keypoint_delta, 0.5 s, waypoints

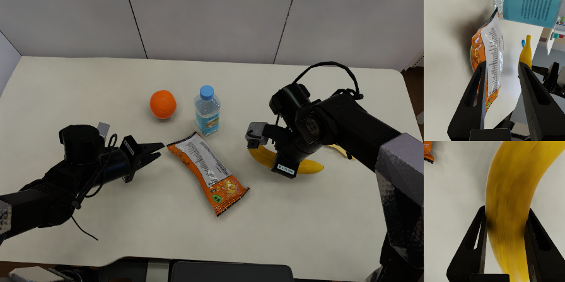R 155 608 233, -17 98 5, 36 1 93, 34. L -126 574 248, 69 50 52, 41 -86 30, 33. Camera 665, 0 90 43, 100 0 0

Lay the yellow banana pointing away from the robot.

R504493469514501551502500480 L500500500502497501498504498
